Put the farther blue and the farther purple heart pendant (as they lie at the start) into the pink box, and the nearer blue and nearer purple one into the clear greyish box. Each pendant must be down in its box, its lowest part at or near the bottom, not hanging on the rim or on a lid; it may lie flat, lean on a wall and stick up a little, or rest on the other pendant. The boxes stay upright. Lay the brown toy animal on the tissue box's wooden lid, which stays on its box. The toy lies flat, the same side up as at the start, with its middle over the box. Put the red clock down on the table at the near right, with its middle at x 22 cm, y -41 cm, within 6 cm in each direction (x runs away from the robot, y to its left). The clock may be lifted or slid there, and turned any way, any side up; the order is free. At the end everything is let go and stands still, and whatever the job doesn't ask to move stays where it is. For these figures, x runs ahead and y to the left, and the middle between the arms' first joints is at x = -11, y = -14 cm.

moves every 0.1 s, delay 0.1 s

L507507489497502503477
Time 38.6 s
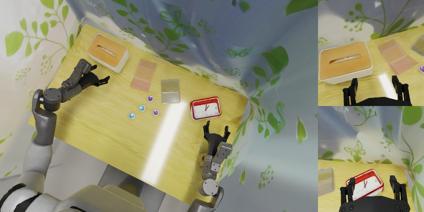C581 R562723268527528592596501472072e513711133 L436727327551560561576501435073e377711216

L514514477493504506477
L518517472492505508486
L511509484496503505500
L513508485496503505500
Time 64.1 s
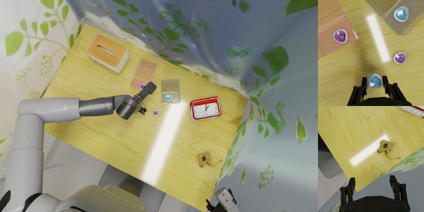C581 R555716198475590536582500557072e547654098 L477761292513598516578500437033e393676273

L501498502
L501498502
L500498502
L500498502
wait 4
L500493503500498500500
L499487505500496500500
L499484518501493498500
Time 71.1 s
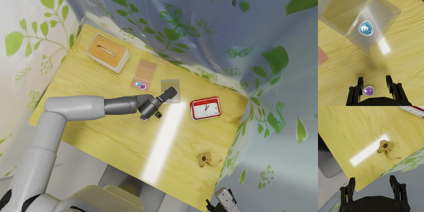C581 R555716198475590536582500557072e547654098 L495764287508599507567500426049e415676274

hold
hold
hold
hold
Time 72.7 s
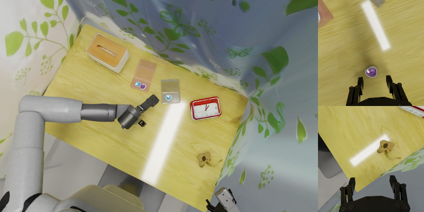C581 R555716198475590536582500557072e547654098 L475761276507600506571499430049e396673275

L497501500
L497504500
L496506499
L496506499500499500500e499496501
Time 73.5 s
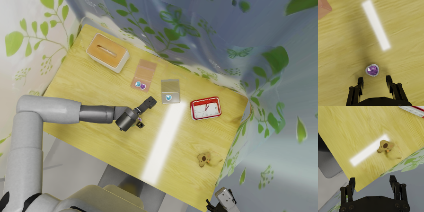C581 R555716198475590536582500557072e547654098 L473765275507600507572500430049e394672275

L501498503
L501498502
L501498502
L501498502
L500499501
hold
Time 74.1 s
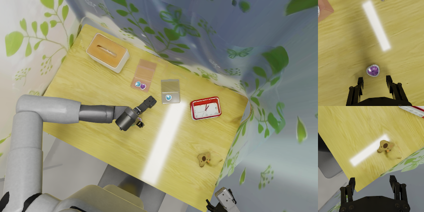C581 R555716198475590536582500557072e547654098 L473764276507600507572500430049e395672275

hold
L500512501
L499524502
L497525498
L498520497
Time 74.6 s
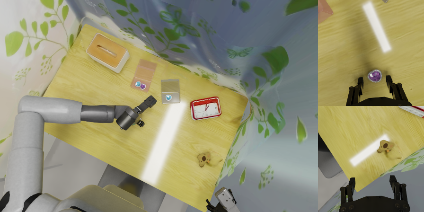C581 R555716198475590536582500557072e547654098 L473770277507599508572500431049e395674274

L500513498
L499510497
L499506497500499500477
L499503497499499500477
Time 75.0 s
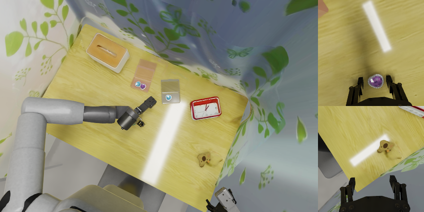C581 R555716198475590536582500557072e547654098 L473773277507599508573500431041e396675274

L498503497499500500486
L498502497499500500494
L498502498500500501494
L498502498500500501494
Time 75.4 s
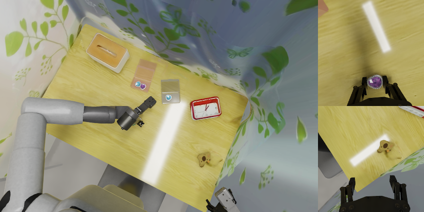C581 R555716198475590536582500557072e547654098 L473773277507599508573500431033e396675274

L499492497499500500504
L499482498
L501468503
L503460505
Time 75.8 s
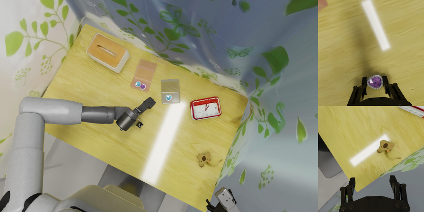C581 R555716198475590536582500557072e547654098 L472768275506600506573499432033e395674274

L504473505
L503489505
L501497503
L501497503
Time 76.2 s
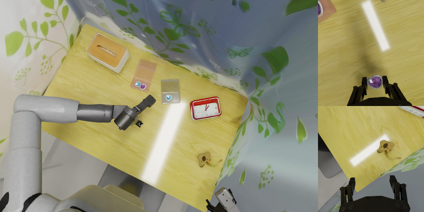C581 R555716198475590536582500557072e547654098 L472761276507600507573499431033e393671275

L501497503
L501497503
L501498502
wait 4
L503493501501499500500
L506485503502497499500
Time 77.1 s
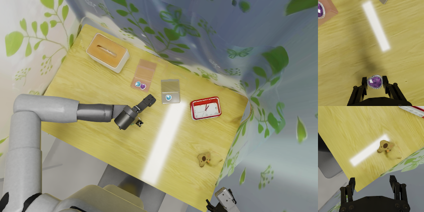C581 R555716198475590536582500557072e547654098 L472760277507600507573500432033e394670275

L518483511503494497500
L526485516504493496500
L524489515503494497500
L524493515503494498500
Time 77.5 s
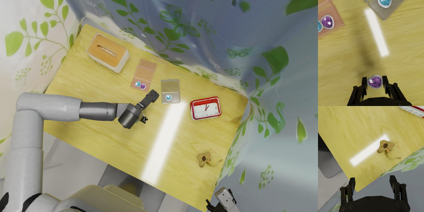C581 R555716198475590536582500557072e547654098 L481754281510599512578500438033e399669276

L528496519504492497500
L532496520504492497500
L531498521504492498500
L532499520504492497500
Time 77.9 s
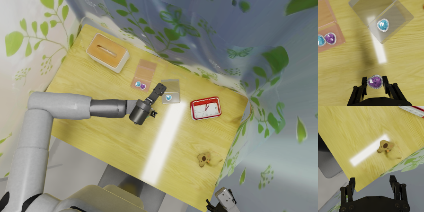C581 R555716198475590536582500557072e547654098 L492753289511598519585500447033e408670277

L531500520504492497500
L531502520504492497500
L532503520505492498500
L531504520504492498500
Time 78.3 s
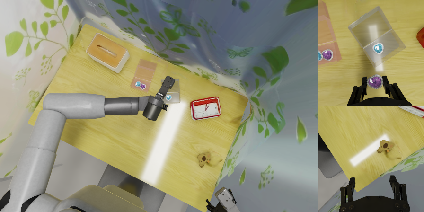C581 R555716198475590536582500557072e547654098 L505753298512596527590501457033e420672275

L530508519504493498500
L527512519504493498500e531513485
L522513513503494499500e527514485
L513519504501494499500
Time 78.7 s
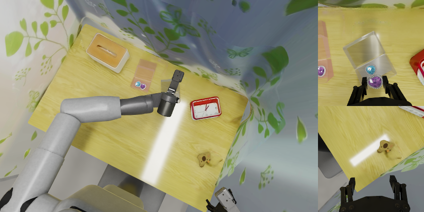C581 R555716198475590536582500557072e547654098 L516756306512594533594501466033e432674272

L508519502502495499500
L503515500501497500500
L501514498
L499514499
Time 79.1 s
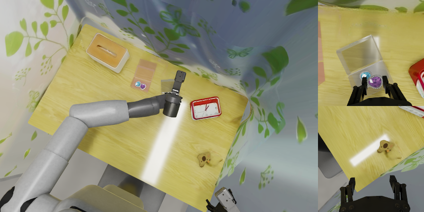C581 R555716198475590536582500557072e547654098 L519761307511593536595500470033e437677269

L498514498
L499512498
L499511498
L499510498
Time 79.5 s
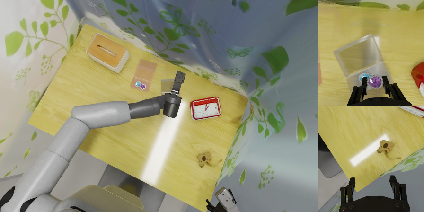C581 R555716198475590536582500557072e547654098 L518765307511593536595500470033e438678267

L499510499
L500510498
L499508498500500500514
L499505498500500500511
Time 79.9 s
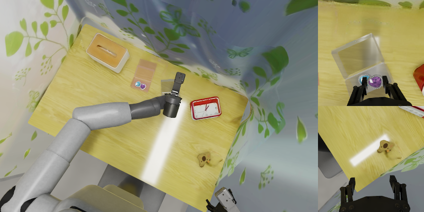C581 R555716198475590536582500557072e547654098 L518767307511593536595500470037e438679267

L499504499500500500507
L499503499
L499503498
L498503498
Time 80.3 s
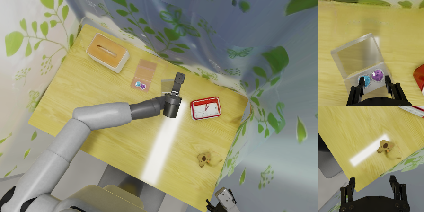C581 R555716198475590536582500557072e547654098 L518767307511593536596500470044e438679267

L499503499
L499502500
hold
hold
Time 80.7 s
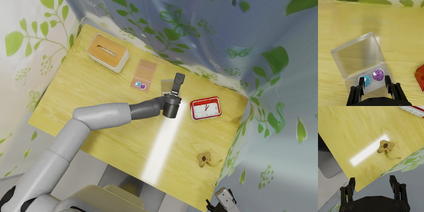C581 R555716198475590536582500557072e548654099 L518768307511593536596500470044e438679267

hold
R501512509501502500500 L500488500
R502524518501505500500 L500477500
R501528520500506502500 L502469503
R501528520501506502500 L498472503
R501529520501506501500e515513513 L494476503500502499500
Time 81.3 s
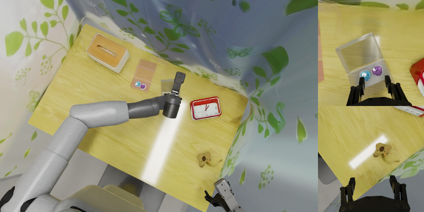C581 R556727206478589540587499550072e553656103 L517759306511593535595500470044e434677269

R500528519501505501500e515514514 L492479504
R501519515501504501500 L482478503501502500506
R501512509 L473479502501503500506
R501509507500502500500 L469479503501503499500
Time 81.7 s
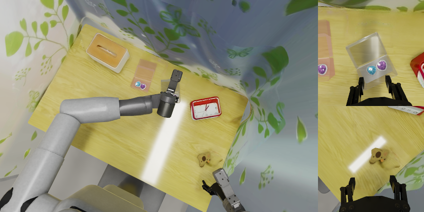C581 R556735212479588542590500544072e557659107 L510752306512593535594500467049e426674273

R501506504 L481485502
R501513509500503500500 L479488502501502500500
R502521516501505500500 L472488501501503500500
R501520514501504501500 L472488504
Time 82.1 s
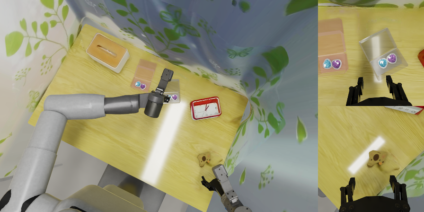C581 R556741216482588544592499540072e561661111 L499747306514592536593500463049e414673276

R501522515501504501500 L481491503
R502528518501505500500 L487492502500501500500
R502529519501505501500 L488493502
R502528516501505501500 L478493503501502499500
